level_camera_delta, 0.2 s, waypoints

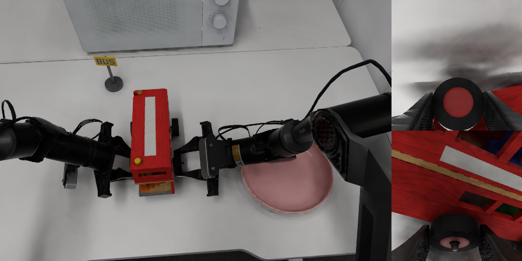R -33 657 328, -88 47 7, -9 -31 95, 45. L -145 653 318, 62 77 13, -9 -9 99, 45. Camera 693, 0 85 53, 100 0 0

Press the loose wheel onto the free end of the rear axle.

R505499500500500500489 L498500501501501500489
